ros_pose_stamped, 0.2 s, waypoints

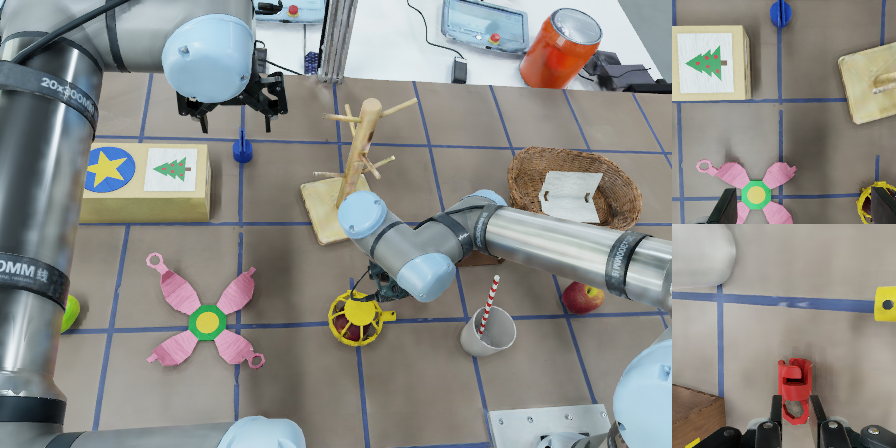R 385 -112 67, 3 -50 -87, -5 86 -50, 21. L 494 232 386, 5 -5 -100, 2 -100 5, 88. Camera 1 199 954, 49 -16 -86, -8 -99 14
right_pose: {position: {x: 0.3850, y: -0.1116, z: 0.0668}, orientation: {x: -0.027, y: 0.966, z: -0.259, w: 0.010}}
right_gripper: {position: 0.0214}
left_pose: {position: {x: 0.4939, y: 0.2321, z: 0.3862}, orientation: {x: 0.999, y: 0.013, z: 0.025, w: 0.024}}
left_gripper: {position: 0.0876}

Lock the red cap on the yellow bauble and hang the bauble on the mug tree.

right_pose: {position: {x: 0.3837, y: -0.1207, z: 0.0478}, orientation: {x: -0.023, y: 0.965, z: -0.263, w: 0.008}}
right_gripper: {position: 0.0366}
